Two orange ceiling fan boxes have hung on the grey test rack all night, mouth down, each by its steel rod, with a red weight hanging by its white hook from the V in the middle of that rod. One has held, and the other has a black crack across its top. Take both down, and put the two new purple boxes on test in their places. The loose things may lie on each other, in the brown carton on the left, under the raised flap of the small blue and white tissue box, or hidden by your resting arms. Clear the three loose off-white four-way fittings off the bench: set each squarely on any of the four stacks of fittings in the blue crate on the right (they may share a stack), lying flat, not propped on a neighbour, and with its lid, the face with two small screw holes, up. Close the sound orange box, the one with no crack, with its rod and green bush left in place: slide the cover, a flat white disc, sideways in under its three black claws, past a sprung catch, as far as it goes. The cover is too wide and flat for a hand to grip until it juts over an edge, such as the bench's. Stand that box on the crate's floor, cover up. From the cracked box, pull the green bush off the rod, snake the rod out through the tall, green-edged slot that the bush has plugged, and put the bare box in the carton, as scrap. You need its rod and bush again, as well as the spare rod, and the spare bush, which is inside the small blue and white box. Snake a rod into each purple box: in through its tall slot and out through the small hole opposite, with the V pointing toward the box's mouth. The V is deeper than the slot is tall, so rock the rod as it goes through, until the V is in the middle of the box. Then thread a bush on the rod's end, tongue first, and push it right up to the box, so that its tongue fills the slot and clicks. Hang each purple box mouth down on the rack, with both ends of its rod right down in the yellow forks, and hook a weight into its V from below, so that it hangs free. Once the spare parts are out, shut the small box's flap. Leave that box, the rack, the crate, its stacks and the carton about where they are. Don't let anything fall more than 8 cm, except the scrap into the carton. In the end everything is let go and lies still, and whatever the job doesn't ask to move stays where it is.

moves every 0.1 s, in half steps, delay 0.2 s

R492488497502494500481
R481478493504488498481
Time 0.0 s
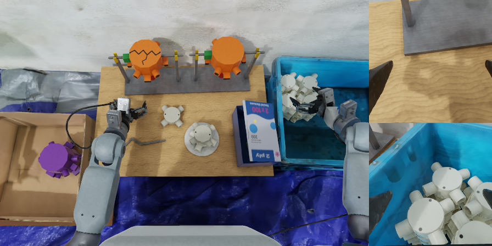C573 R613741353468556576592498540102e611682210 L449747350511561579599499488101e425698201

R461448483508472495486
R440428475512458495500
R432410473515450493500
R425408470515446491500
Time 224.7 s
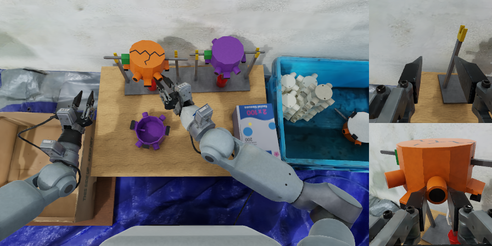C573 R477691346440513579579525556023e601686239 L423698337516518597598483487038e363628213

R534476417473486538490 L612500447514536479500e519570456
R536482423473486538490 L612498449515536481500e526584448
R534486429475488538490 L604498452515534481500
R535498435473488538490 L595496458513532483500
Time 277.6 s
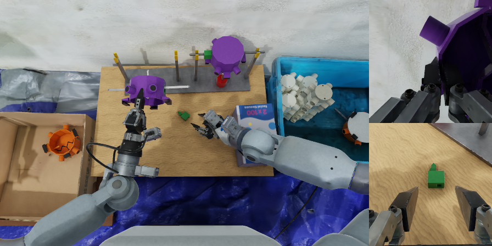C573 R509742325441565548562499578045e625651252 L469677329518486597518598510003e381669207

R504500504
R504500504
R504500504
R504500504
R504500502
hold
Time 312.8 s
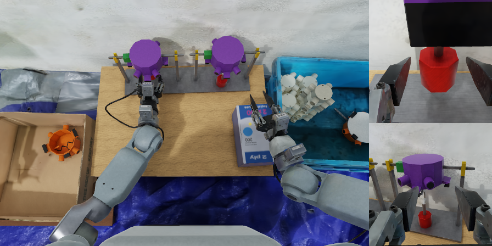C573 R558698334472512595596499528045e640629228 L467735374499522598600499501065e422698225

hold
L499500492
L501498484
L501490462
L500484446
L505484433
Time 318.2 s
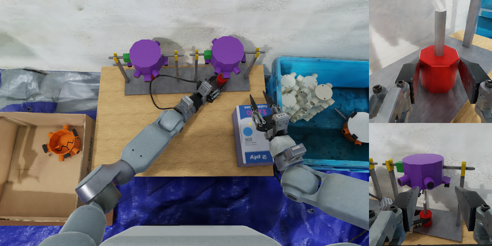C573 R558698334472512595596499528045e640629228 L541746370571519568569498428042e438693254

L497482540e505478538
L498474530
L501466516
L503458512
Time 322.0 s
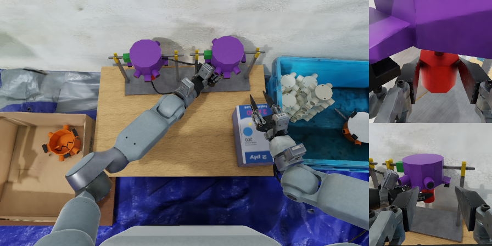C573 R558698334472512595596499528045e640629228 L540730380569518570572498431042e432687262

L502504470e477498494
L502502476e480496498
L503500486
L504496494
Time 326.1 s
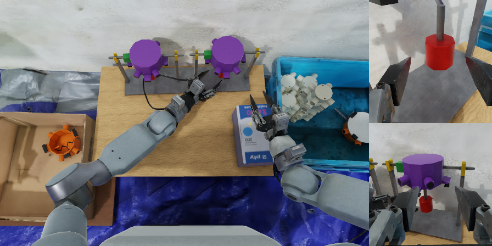C573 R558698334472512595596499528045e640629228 L530733365568519571572499431065e417687253

L456404423
L460390421
L468394428
L475410436
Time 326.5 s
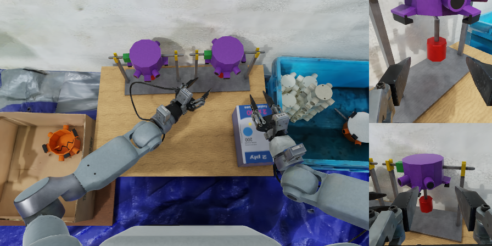C573 R558698334472512595596499528045e640629228 L519721352568520571573499431065e401682244

L485438457
L492458473e480490476
L497480488e495500484
L502492494
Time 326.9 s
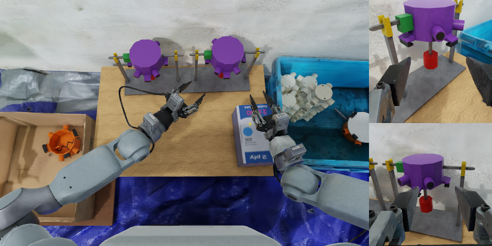C573 R558698334472512595596499528045e640629228 L513707342568519571572498431065e389675237

L504496498
L504496498
L504496498
hold
hold
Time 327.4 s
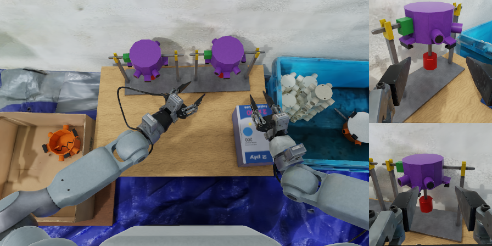C573 R558698334472512595596499528045e640629228 L513705341568519571572498431065e389675236

hold
hold
hold
hold
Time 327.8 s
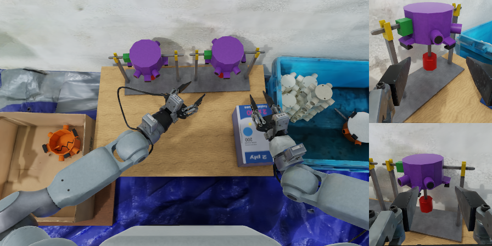C573 R558698334472512595596499528045e640629228 L513705341568519570572498431065e389675236

hold
hold
hold
hold
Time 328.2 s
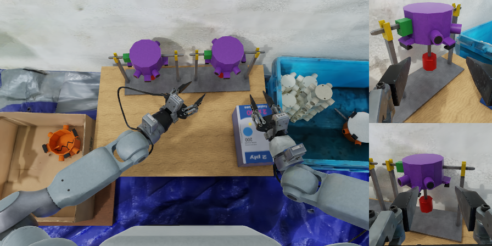C573 R558698334472512595596499528045e640629228 L513705341569519570572498431065e389675236

hold
hold
hold
hold
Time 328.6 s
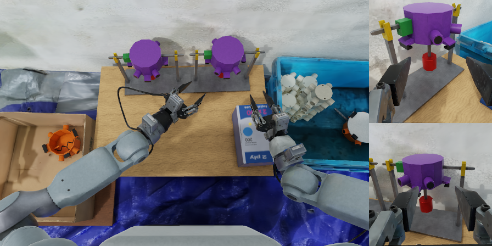C573 R558698334472512595596499528045e640629228 L513705341569519570572498431065e389675236

done
